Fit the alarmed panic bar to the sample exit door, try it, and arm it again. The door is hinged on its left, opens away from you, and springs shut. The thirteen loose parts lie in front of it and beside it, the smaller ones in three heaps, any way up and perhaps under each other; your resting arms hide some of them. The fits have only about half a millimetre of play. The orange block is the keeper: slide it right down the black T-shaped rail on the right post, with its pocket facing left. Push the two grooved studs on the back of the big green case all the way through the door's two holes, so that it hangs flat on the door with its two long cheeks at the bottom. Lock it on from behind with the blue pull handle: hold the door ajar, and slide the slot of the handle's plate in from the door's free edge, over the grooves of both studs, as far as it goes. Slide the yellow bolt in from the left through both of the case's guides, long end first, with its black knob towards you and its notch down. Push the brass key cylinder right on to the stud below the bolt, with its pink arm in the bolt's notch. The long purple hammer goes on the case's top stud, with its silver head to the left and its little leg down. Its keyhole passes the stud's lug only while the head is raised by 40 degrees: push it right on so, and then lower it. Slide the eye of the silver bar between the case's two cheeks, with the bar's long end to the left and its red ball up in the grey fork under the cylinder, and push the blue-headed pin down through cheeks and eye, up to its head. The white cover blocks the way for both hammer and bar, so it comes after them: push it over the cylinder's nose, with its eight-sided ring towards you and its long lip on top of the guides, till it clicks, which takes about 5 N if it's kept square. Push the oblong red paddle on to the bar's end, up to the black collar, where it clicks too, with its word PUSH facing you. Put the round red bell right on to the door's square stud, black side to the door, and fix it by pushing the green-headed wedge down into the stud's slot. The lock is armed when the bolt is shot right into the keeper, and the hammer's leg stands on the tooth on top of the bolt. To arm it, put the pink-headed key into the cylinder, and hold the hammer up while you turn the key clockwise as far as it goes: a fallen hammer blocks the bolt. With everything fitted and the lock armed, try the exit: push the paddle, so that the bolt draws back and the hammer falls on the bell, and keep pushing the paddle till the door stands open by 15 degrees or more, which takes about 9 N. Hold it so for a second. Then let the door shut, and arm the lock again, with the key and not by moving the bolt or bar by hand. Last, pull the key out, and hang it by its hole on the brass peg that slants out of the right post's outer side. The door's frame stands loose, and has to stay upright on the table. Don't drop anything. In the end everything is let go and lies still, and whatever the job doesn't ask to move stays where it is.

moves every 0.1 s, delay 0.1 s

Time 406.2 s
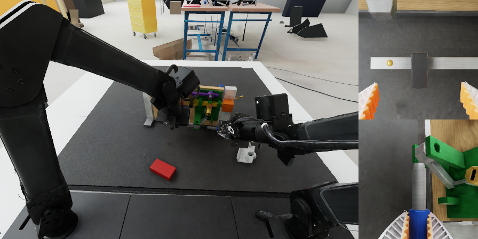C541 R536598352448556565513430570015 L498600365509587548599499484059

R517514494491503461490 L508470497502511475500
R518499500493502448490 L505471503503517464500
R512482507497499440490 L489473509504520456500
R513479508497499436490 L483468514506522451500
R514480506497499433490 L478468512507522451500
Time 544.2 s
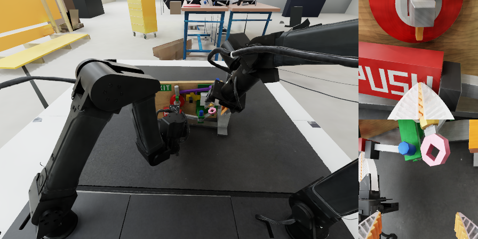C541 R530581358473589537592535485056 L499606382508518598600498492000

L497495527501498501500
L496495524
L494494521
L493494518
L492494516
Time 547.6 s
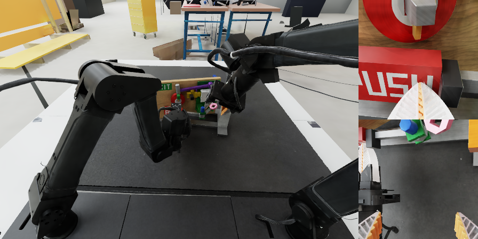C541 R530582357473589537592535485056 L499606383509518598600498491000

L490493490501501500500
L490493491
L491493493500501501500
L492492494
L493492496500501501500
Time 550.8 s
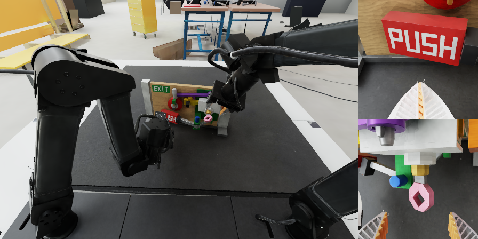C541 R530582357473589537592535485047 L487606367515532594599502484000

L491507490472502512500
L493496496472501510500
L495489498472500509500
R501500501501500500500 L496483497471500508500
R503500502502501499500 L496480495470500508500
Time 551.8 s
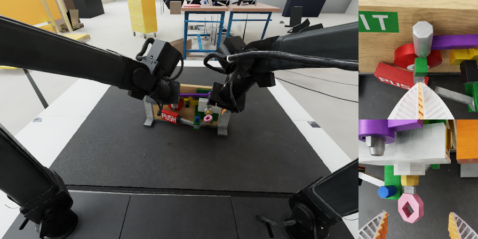C541 R531584358486588545596523486047 L494575373520567572598491481000

R503486499538508458500 L502490509493499501500
R500485499538507461500 L500506505494499503500
R498486501536507465500 L499511504494499504500
R498493503530507470500 L497511503495500504500
R497497503524506475500 L497509503496500504500
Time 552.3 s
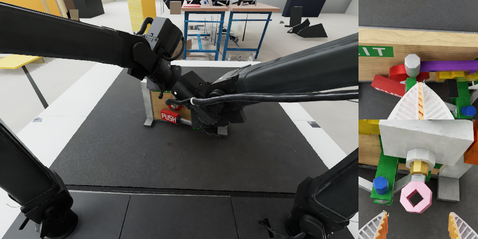C541 R525587354523562575597475491047 L495568375522568570598488481000

R498498502516504483500 L498508503496499503500
R499498500510502490500 L498508503496499504500
R501493500508502495500 L498507503497500503500
R502492500507502497500 L498505502498500502500
R503493500505502497500 L498502500
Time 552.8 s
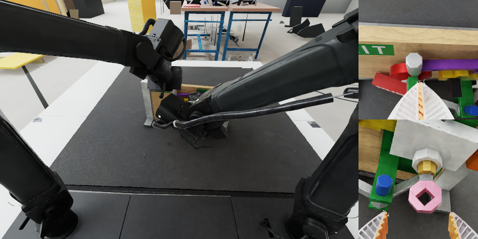C541 R523589354530552580593465488047 L495570376520570568598489482000

R503494500505502497500
R504495499504502497500
R504495499504502497500
R503496499503502497500
R503497499502501497500
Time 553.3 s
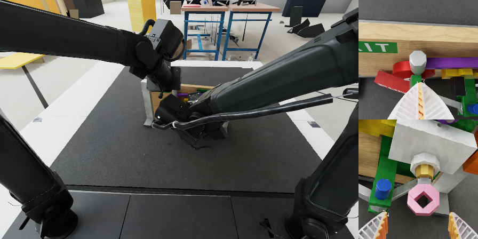C541 R523588354531549581592464486047 L494570376519571568598490483000

R502498499
R502498500
hold
hold
hold
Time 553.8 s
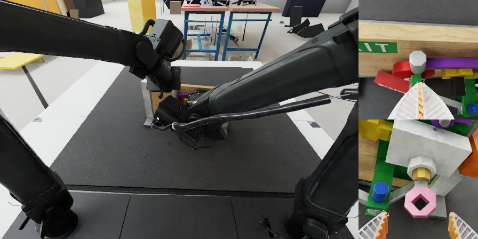C541 R524588354533547582592464484047 L494570376519571568598490483000

R499499503502500500500 L502500502501500500532
R498498508505500501500 L503501504501500500532
R499501511506500500500 L503503507501500499521
R500506514507500499500 L504503509
R501509514505500498500 L504503511
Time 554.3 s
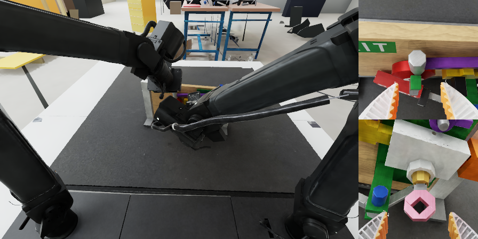C541 R524588355533543584591463483047 L495572377519572566598491482031

R503509515504500499500 L504503513503500498500
R503506516 L505503515503500498500
R503505516 L505503515503500498500
R503505516 L506504516503500498500
R503505515 L505504515503500497500
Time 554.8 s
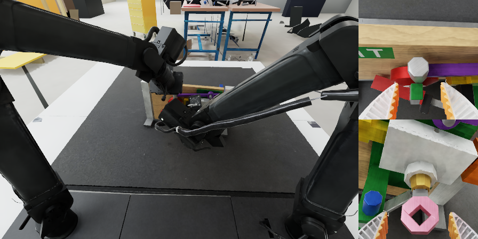C541 R526591359535541584590461482047 L496576380518573566598492482031

R503506514500499501500 L504503514503500497500
R502506512 L504502513503499498500
R501507510 L503501510503499498500
R501508507498499501500 L503501509503499498500
R499507505 L502498507503499498500
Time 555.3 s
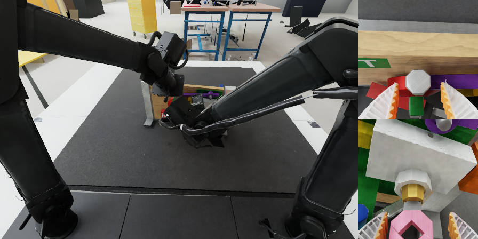C541 R529592362537539584589459480047 L497579383518573566598492482031

R498506504499499502500 L501497506503499498500
R497504504499498503500 L500497505
R497504504499498503500 L500497505
R497504504499498503500 L500498505
R497504504499499503500 L500498505
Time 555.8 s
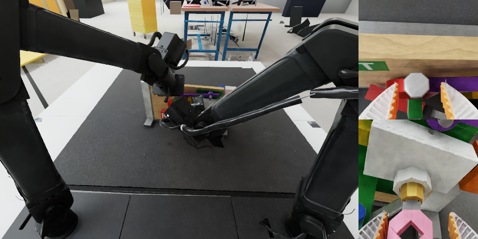C541 R529593362537539584589458481047 L497579383518572566598491482031

R497503503499499503500 L500499504
R497503502 L499500503
R498502501 L499502501
L498503500
L498503499
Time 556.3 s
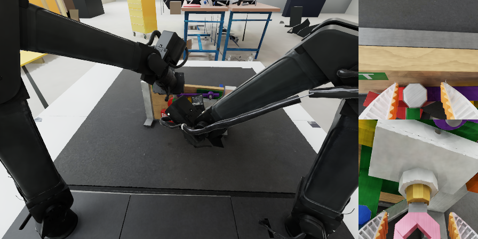C541 R528594363535541584590461482047 L497577385520570568598489483031

L498504499
L498504498
L498504498
L498503498
L498503499
L499502499
hold
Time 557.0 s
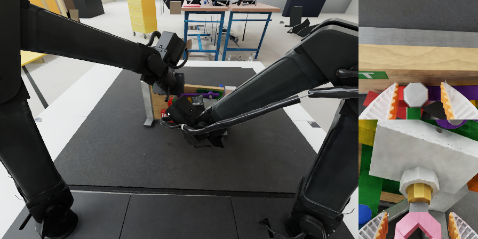C541 R528594363535541584590461482047 L497578384519571568598490483031

R501499500500500499468 L499501499499500501477
R501499500500500500468 L499501499499500501477
R501499500500500500483 L499501499499500501488
R500499500500500500486 L501501499499501500493
R500499500500500500486 L501501499499501500493
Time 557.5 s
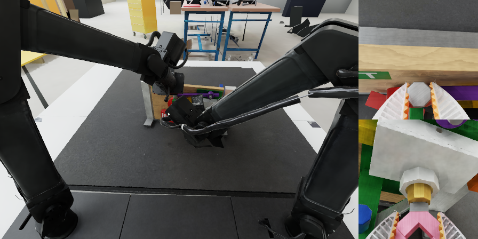C541 R528594363535541584590461482030 L497578385519571568598490483015

R500499500500500500486 L501501499499501500493
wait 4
L498501497499500504490
L495501495498500508490
L494497494499500512490
L492493495499499517490
L493490495501499518490
L495487496502499518490
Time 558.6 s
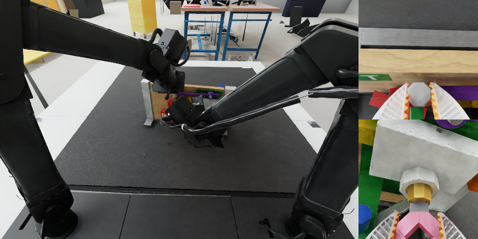C541 R528594363535541584590461482030 L497576385515572568598495483015

L498489497502499513490
L501489499503500509490
L501493498502500506490
L501495498502500505490
L500496498502500504490
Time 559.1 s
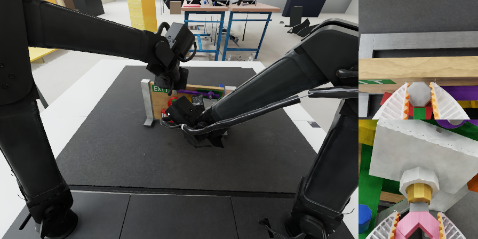C541 R528594363535541584590461482030 L497573385509572569598505483015

L500496498502500504490
L500496498501500504490
L500496498501500504490
L500497498501500503490
L500498499
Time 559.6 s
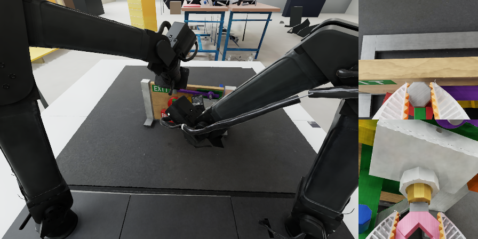C541 R528594363535541584590461482030 L497572385507571570598507483015

hold
hold
hold
R497501501499499505490
R494502501497498510490
R491499503498498519490
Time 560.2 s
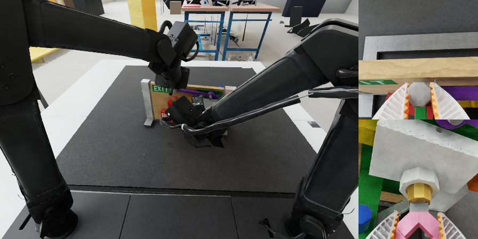C541 R528594363534542584591462483030 L497572385506571570598508483015

R488496505499497527490
R486494506502497534490
R484491508506497538490
R483490508509498540490
R483489508511498541490
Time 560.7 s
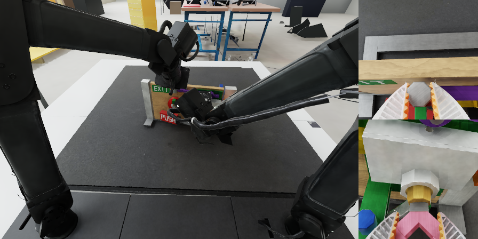C541 R528593363521551584598484485030 L497572385506571570598508483015

R484488508511499541490
R485487507511498540490
R487487507510499536490
R489487506509499534490
R490488506508499529490
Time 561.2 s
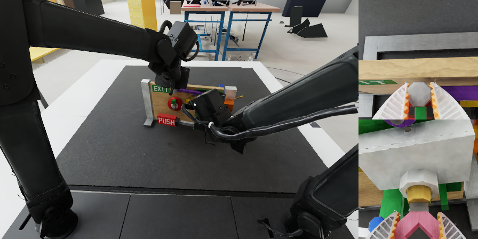C541 R527594363502549587596524484030 L497572385506571570598508483015

R492488505507499526490
R493488505507499523490
R494489504507499522490
R495491504506500518490
R497492503505500515490
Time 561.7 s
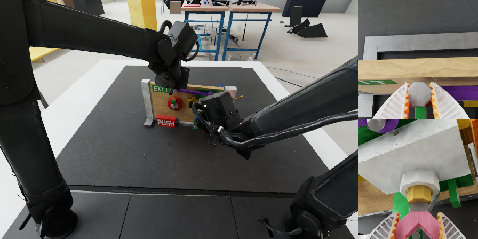C541 R527594364493545589589543486030 L497572385506571570598508483015

R499495502503501509490
R501498501501501504490
R503501499499501498490
R505503498498501493490
R505503498497501489490
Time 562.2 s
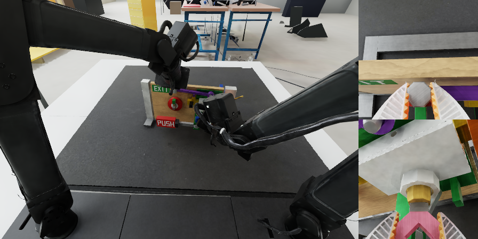C541 R527594364491545589588545486030 L497572385506571570598508483015

R504503498497501486490
R502499500498501489490
R500498501499501492490
R501498501500501495490
R500498501501501496490
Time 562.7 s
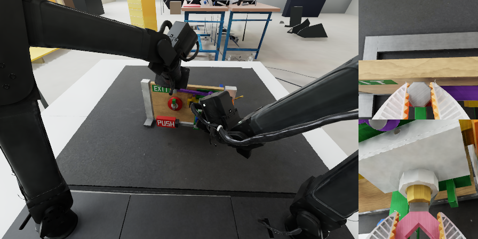C541 R527594363495548588592536485030 L497572385506571570598508483015

R501498501501501497490
R501498501
R500498501
R500498501
R500498502
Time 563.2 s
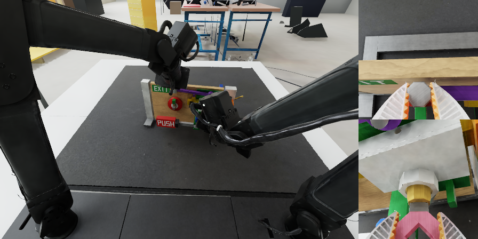C541 R527594363496548588593535486030 L497572385506571570598508483015

R500498502
R500498502
R500498502
R500499502
R500499502
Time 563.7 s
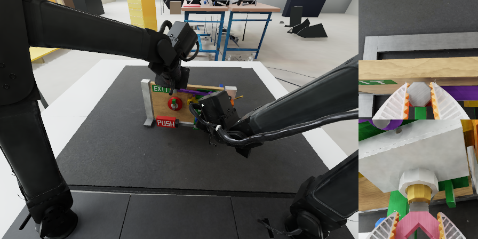C541 R527594363497548588593533485030 L497572385506571570598508483015

R500498502
R499498501
R499498501
R499498501 L501500501500500498490
R499498501 L502500502500500496490
R499499501 L501502502500500495490
R499499501 L502504502500500493490
R499499501 L502506501500500492490
R499499501 L502508500500500491490
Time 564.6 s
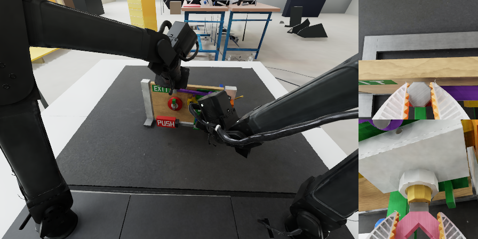C541 R527594363497548588593533485030 L497572385507572569598507482015

R499499501 L499508500500499492490
R499498501 L497507500500499494490
R499498500 L498506499500499496490
L499505499500499497490
L499504499
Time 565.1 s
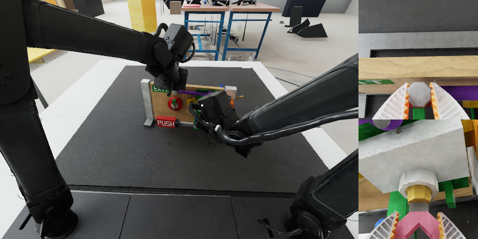C541 R527594363497548588593533485030 L497574385511572569598502482015

L498504499501499497490
L498504499501499497490
L498504499
L499503499
L499502499
hold
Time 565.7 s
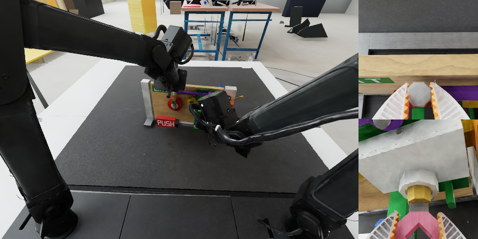C541 R527594363497547588593533485030 L497575385512571569598500483015

hold
hold
L500501499499500500517
L500501499499499500517
L500500499499499501513
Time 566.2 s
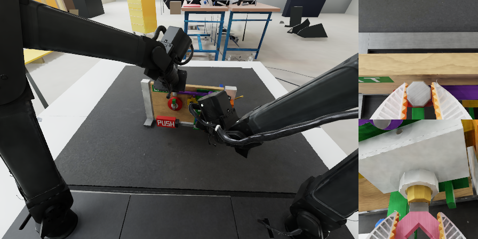C541 R527594363497547588593533485030 L497575384513571569598500482024

L500496502
L500495504
L500494505
L501494505
L501493505
L501494504
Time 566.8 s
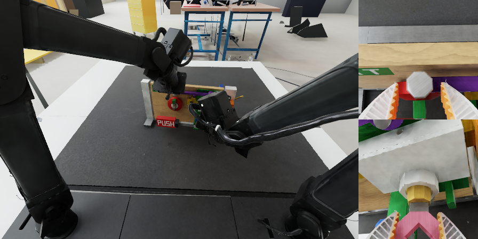C541 R527594363497547588593533485030 L497576383512573567598501482031

L500496504
L499500502
L499501502
hold
hold
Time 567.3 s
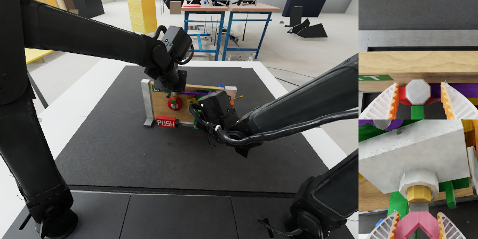C541 R527594363497547588593533485030 L497575384512572568599500483031

hold
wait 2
R500500500 L497499495499500500500
R500501499 L495498489498500502500
R500501497 L492491480497499502500
R500501495499501500490 L489482471497499503500
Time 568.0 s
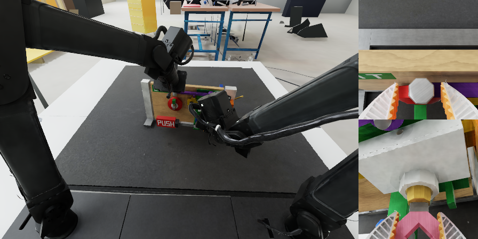C541 R527593363497547588593533485030 L496576383509574567599502484031

R501501493 L491469466499500501500
R501502492 L492457464502501498500
R500502492 L495458474504501496500
R500502493500500499490 L498465483505501495500
R500502494 L499478491503500497500
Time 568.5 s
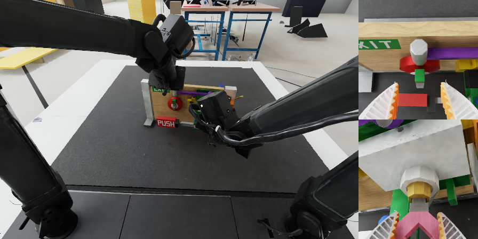C541 R526593362497547588593534485030 L495567374510573567598502483031

R501502495 L499487493
R501502496 L499489494
R501502497 L499490495
R501502497 L499490495
R501502497 L499490496
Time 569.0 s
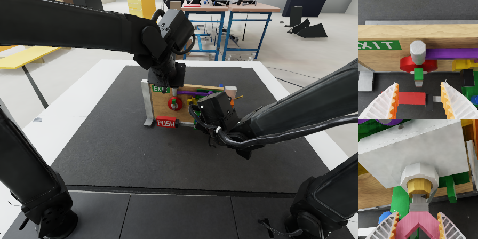C541 R526593362497547588593534485030 L495565373510573568599501483031

R501502498 L499490496
R501502499 L499491497
L499494498
hold
hold
